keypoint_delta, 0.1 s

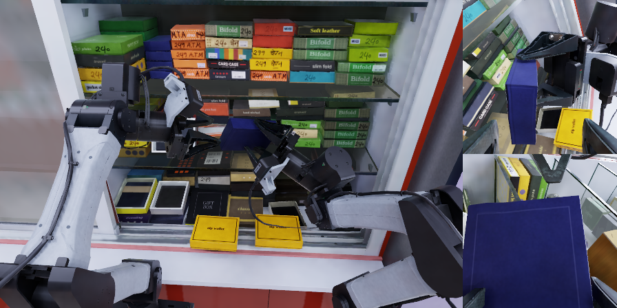R 49 287 599, -80 -45 39, 37 -89 -27, 68. L -43 250 540, 89 25 37, 26 39 -88, 59. Camera 664, 0 49 87, 100 0 0

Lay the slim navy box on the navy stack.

R500500500515465489485535511 L521500521500503504493498510
